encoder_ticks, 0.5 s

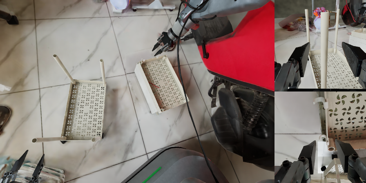R joints 31 49 -138 56 -103 -24 42, 499 -414 193, 10 40 -91, -97 25 0, 33. L joints 89 -61 -42 -77 -37 -33 68, 340 249 265, 65 -76 0, -76 -65 1, 51. Camera 255 19 772, 16 -34 -93, -56 -80 19
2405,2610,472,2683,874,1778,2526,33,3062,1351,1575,1176,1629,1676,2824,51

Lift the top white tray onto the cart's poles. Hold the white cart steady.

2394,2597,497,2682,826,1786,2515,32,3059,1339,1561,1177,1639,1684,2836,50
